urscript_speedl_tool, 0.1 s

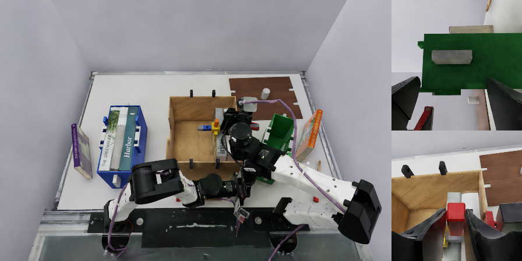R 123 679 472, -4 13 99, 99 15 2, 20. L 223 830 301, 99 1 11, -1 100 0, 86. Camera 944, 0 86 51, 100 0 0

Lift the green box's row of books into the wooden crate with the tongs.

speedl(in_tool([-0.004, 0.001, -0.002, 0.00, 0.00, 0.00]), a=5) # right
rq_move(255) # right
speedl(in_tool([0.000, 0.000, 0.000, 0.00, 0.00, 0.00]), a=5) # left
rq_move(0) # left
